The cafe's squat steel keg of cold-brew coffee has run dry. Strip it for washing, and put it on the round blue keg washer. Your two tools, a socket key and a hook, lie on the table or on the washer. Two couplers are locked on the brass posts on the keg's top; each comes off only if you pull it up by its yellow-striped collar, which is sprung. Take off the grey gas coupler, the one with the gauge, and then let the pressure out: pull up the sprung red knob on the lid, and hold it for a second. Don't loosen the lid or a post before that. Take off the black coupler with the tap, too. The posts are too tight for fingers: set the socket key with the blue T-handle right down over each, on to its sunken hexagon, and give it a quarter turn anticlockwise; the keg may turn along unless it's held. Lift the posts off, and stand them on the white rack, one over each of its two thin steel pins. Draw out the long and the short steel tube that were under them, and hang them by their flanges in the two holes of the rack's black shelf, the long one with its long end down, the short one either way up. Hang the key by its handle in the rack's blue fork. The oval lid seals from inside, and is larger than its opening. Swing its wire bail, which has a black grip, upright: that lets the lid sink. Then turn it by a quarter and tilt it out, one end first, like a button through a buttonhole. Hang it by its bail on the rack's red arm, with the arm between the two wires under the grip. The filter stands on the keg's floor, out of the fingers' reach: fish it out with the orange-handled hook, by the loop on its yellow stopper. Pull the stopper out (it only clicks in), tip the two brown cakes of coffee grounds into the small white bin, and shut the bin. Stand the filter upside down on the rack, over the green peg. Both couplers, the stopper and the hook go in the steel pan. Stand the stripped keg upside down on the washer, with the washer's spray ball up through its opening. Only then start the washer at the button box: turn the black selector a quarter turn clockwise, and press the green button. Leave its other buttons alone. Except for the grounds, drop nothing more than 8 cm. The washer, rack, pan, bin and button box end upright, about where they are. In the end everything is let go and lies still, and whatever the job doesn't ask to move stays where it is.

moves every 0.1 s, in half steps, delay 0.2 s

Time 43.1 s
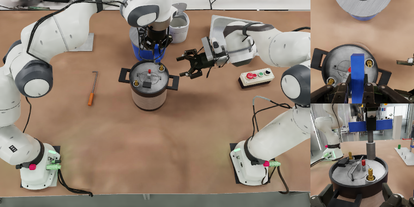C565 R528751412407536494494503600087e618645337 L501727420500600499600500506023e400667359

R528528463502522476500 L515506502500556500490
R521520471501516482500 L515506502500556500490
R510510487499508493500 L512504502500548500490
R502504497 L512504502500540500490
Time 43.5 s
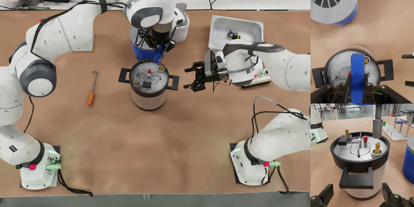C565 R534758404415553509512501599087e628644321 L505728420500600499593500463023e402670361

L510502503500532500490
L508502502500526500490
L503500502500514500490
hold
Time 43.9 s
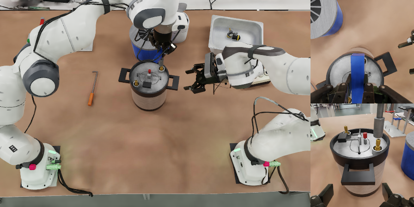C565 R534758403416553511513501599087e629644319 L507729420500600499580500440023e404672362

hold
hold
hold
hold
hold
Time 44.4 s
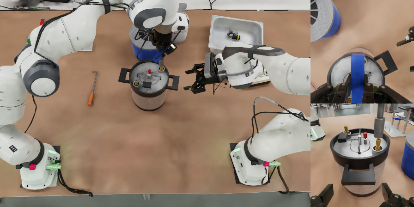C565 R534758403416553511513501599087e629644319 L507729420500600499579500439023e404672362

hold
hold
R486512501
R469522501
R457530503
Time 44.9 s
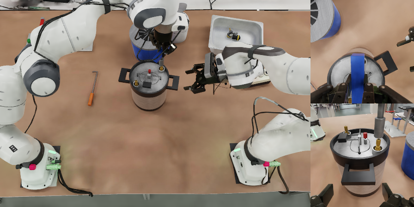C565 R534759403416553511513501599087e627644321 L507729420500600499579500439023e404672362

R457526508
R466518508
R473516508
R485508506
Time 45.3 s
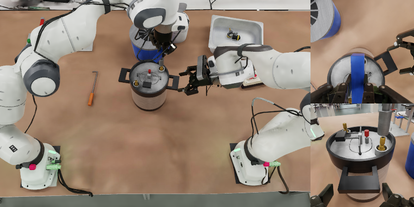C565 R525764404416553510513501599087e620644327 L507729420500600499579500439023e404672362

R495502502
R500498500502500501460
R500498500502500501460
R501498498500500500460
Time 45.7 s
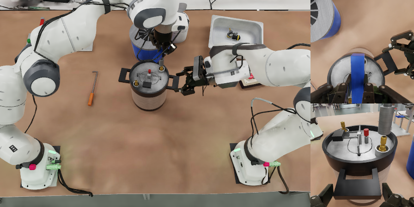C565 R523766404416553511513501599085e618644330 L507729420500600499579500439023e404672362

R500498500500500500460
R500498500500500500460
R500498500500500500460
hold
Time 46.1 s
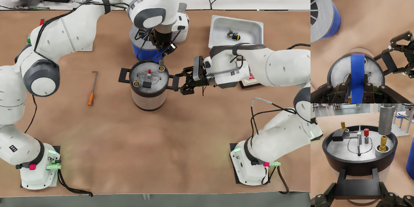C565 R523766404416553511513501599077e618644330 L507729420500600499579500439023e404672362

hold
hold
hold
hold
hold
R500502500
R500504500
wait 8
L504504500
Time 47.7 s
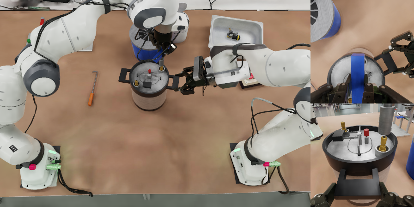C565 R524766404416553511513501599077e618644330 L507729420500600499579500439023e404673362

L507508499
L508510498502502501490
L505510498
L503510499
L501514503
L499514502
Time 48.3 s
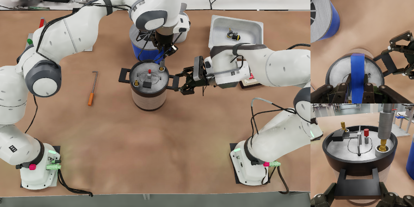C565 R524766404416553511513501599077e618644330 L508731419499600500579501438023e405673362

L500512500
L500512500
L500514500
L499512502
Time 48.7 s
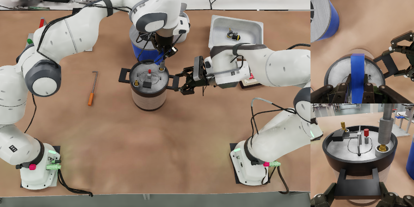C565 R524766404416553511513501599077e618644330 L508734420499600500579501438023e405673363

L500512500
L498512499
L498514499
L498514499
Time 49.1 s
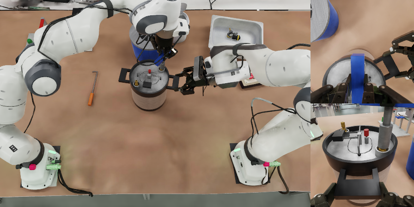C565 R524766404416553511513501599077e618644330 L508736420499600500579501438023e404673363

L500512500
L500514500
L500500500
hold
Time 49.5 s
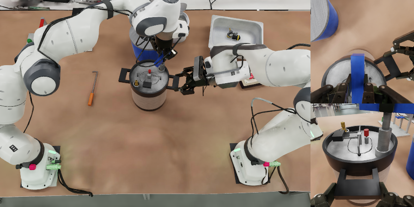C565 R524766404416553511513501599077e618644330 L508738420499600500579501438023e404673363

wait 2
L498498499
L498494499499502502490
L498494499
hold
L502508501
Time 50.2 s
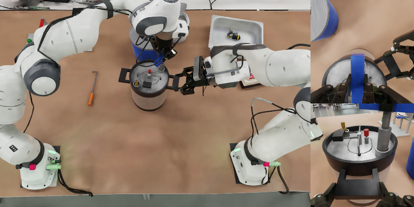C565 R524766404416553511513501599077e618644330 L508737419499600500578501438023e404673363

L502514501
L502514501
L500500500
L500500500
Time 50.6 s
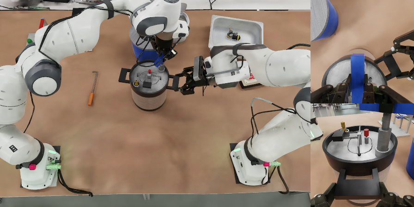C565 R524766404416553511513501599077e618644330 L508739420498600500578501438023e404673363

hold
hold
hold
hold
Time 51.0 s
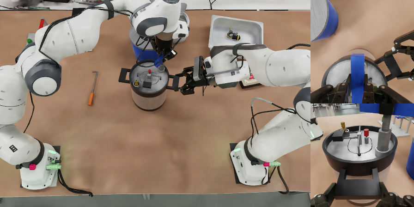C565 R524766404416553511513501599077e618644330 L508739420498600500578501438023e404673363

hold
hold
L500496500
L500494500
L501490498
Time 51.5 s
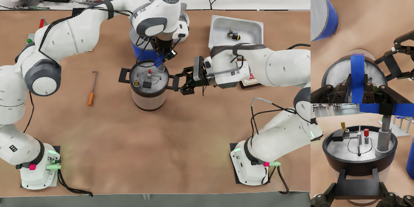C565 R524766404416553511513501599077e618644330 L508739420499600500578501438023e404673363

L499490497
L498494499
hold
L500506500
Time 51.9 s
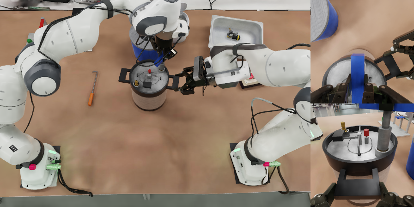C565 R524766404416553511513501599077e618644330 L508737420499600500578501438023e404673363

L500512500
L500514500
L502514501
L501514498
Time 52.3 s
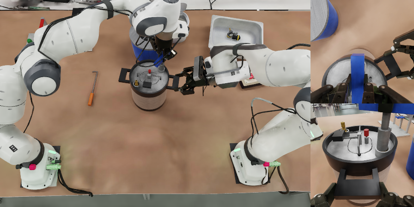C565 R524766404416553511513501599077e618644330 L508739420499600500578501438023e404673363

L500512500
L500506500
L500506500
L500506500
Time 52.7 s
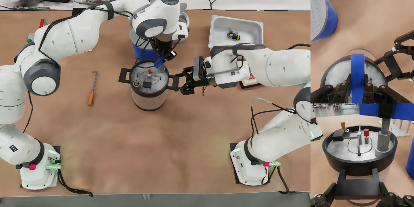C565 R524766404416553511513501599077e618644330 L508740420499600500578501438023e404673363

L500506500
L500506500
L500506500
L500500500
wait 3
L500500500500484500490
L500500500500468500490
L501500498500454500490
L501500498500442500490
L500500500500436500490
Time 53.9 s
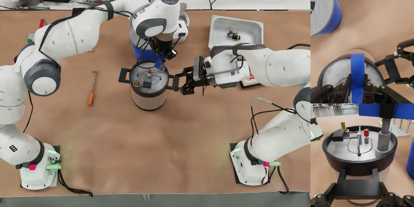C565 R524766404416553511513501599077e618644330 L508740419499600499592500462024e404673362

L502500501502436501490
L502500501502436501490
L502500501502434501490
L501500503500434500490
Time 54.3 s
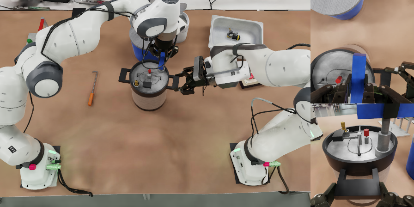C565 R524766404416553511513501599077e618644330 L508740419499600499600501503023e405673361

L499500502500434500490
L500500500500434500490
L500500500502434501490
L502500501502440501490
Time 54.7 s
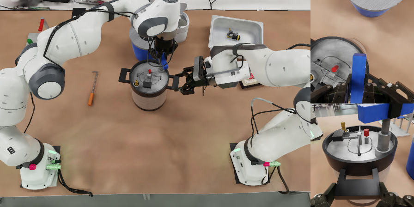C565 R524766404416553511513501599077e618644330 L508740419500600498586501551024e406673360

L502500501502446501490
L500500500500454500490
L500500500501460498490
L500500500501468498490
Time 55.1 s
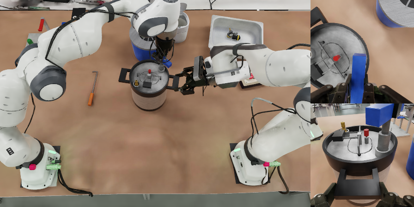C565 R524766404416553511513501599077e618644330 L508740419499600499559501581024e407673359

L502500501500478500490
L502500501500488500490
hold
hold
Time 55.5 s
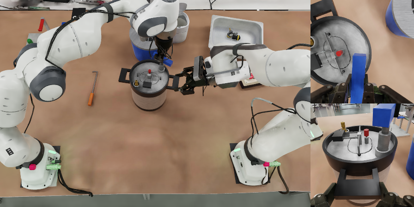C565 R524766404416553511513501599077e618644330 L508740419500600499545501589024e407672359

hold
hold
hold
hold
hold
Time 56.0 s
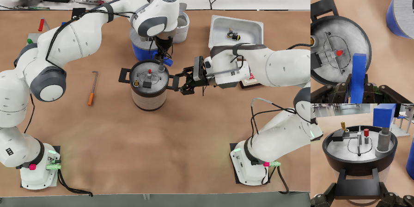C565 R524766404416553511513501599077e618644330 L508740419500600498544501590023e407672359

L502500501502512501490
L502500501502522501490
L500500500500524500490
L500500500500520500490
L500470500500512500490
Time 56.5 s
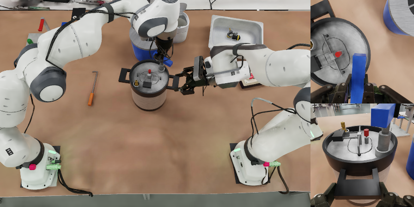C565 R524766404416553511513501599077e618644330 L509740419500600499553501585024e407672359

L500440500
L495418497500506500490
L486422492499510502490
L475460484499534502490
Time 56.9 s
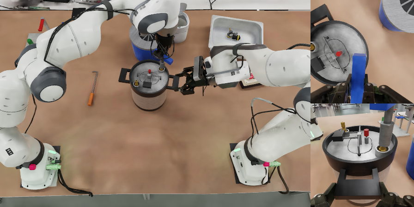C565 R524766404416553511513501599077e618644330 L509730419501600500557500582023e407671358

L465484476499556502490
L455500470500560500490
L454498472500562500490
L452498466500562500490
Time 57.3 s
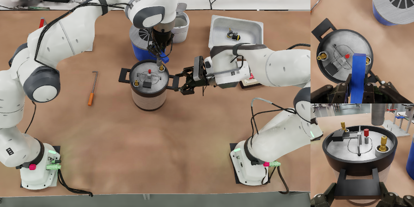C565 R524766404416553511513501599077e618644330 L503725415500600499580501559023e402666355

L455500466500562500490
L455502466500564500490
L454500467500564500490
L454500467498562499490
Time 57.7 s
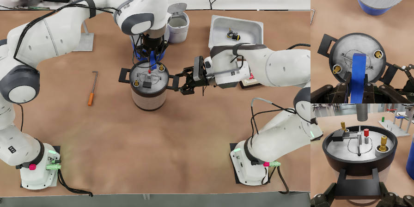C565 R524766404416553511513501599077e618644330 L493726408499600499599501517023e391656349

L454500467498562499490
L456500468500560500490
L458498469501560498490
L465500473501552498490
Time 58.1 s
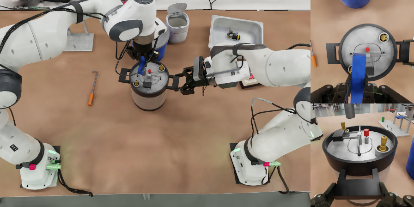C565 R524766404416553511513501599077e618644330 L484726402499600499596501472023e383650342

L469500478500542500490
L484514487500526500490
L493524492500512500490
L497518498
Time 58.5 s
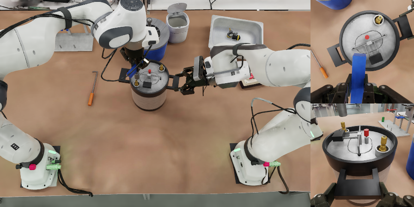C565 R524766404416553511513501599077e618644330 L478727398500600500584500446023e377647335

hold
L501490498
L499494497
hold
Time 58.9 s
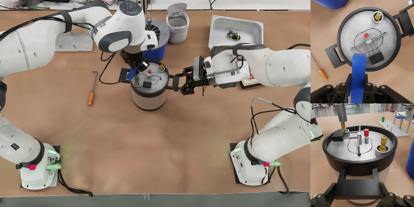C565 R524766404416553511513501599077e618644330 L478730397500600500583500445023e377647335

hold
hold
hold
hold
